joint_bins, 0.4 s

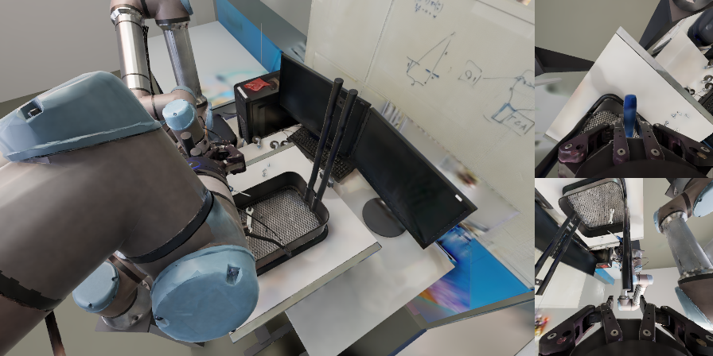R joints 56 -92 60 -2 -57 -159, 313 -197 590, -27 85 -46, -95 -30 0, 55. L joints 14 -109 133 -121 -78 -55, 267 28 166, 24 -9 -97, 34 94 0, 25. Camera 438 -502 941, -1 58 -81, 100 2 0

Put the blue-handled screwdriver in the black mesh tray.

128 128 128 128 128 128 159 155 140 109 124 111 210 1
